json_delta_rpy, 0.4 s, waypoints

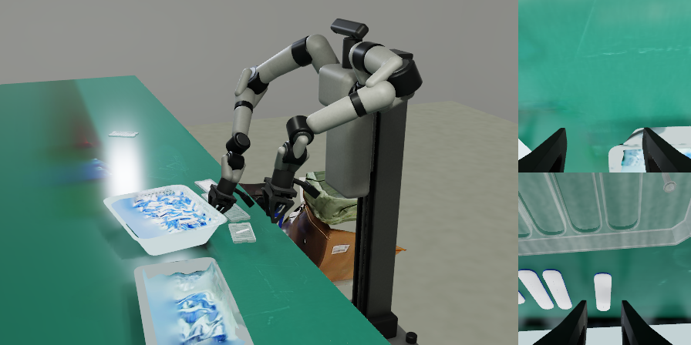R 432 -59 20, 45 1 -89, -2 100 0, 21. L 357 294 160, 26 -1 -97, 7 100 1, 47. Camera 885 1717 839, -31 -89 -34, -95 33 0

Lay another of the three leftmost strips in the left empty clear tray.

{"right": {"position": {"x": 1.4, "y": 0.4, "z": -5.7}, "rotation": {"roll": 0.1, "pitch": -0.1, "yaw": 0.1}, "grip": 0.24}, "left": {"position": {"x": -0.4, "y": 2.6, "z": 0.4}, "rotation": {"roll": 0.1, "pitch": 0.0, "yaw": 0.3}, "grip": 0.53}}
